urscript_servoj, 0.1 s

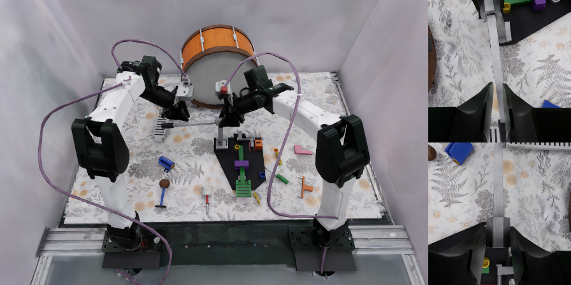R joints 27 113 91 -29 -50 -43, 378 12 159, 2 86 -51, 100 -2 0, 28. L joints -10 114 106 -75 51 85, 380 131 181, -6 -78 -62, -99 12 -6, 12. Camera -126 23 853, 51 2 -86, 0 -100 -2
servoj([0.4637, 1.9694, 1.5811, -0.4990, -0.8787, -0.7492]) # right
rq_move(174) # right
servoj([-0.1716, 1.9977, 1.8560, -1.3137, 0.8904, 1.4864]) # left
rq_move(219) # left

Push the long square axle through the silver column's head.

rq_move(255) # right
servoj([-0.1966, 2.0291, 1.8532, -1.3006, 0.8712, 1.4618]) # left
rq_move(220) # left
